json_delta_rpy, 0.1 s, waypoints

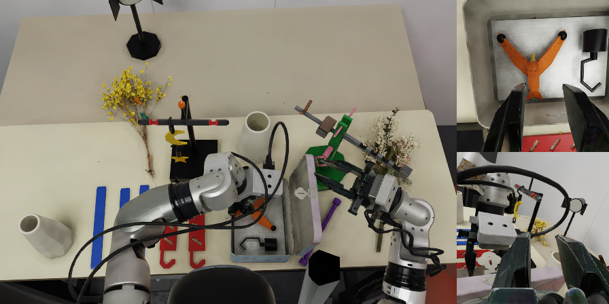R 274 -180 234, 48 87 11, 82 -49 30, 21. L 269 -58 90, -5 -34 -94, -100 10 2, 29. Camera -9 -3 864, 46 -2 -89, -5 -100 -1

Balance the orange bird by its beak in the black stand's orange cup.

{"right": {"position": {"x": 0.2, "y": -0.2, "z": 0.3}, "rotation": {"roll": -0.3, "pitch": -0.4, "yaw": 0.3}, "grip": 0.24}, "left": {"position": {"x": 6.3, "y": 8.6, "z": -8.6}, "rotation": {"roll": 4.4, "pitch": -1.2, "yaw": 0.8}, "grip": 0.35}}
